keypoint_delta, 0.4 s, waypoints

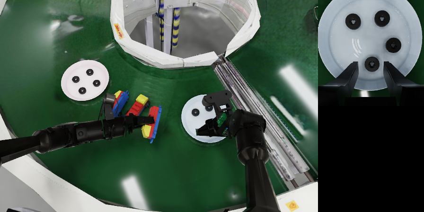R 171 702 256, -9 94 32, 97 1 25, 37. L -32 639 249, 94 24 26, -29 95 14, 31. Camera 748, -1 90 43, 100 1 0

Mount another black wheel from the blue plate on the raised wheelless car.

R501500500497501499506500502 L500489504514449497493507506
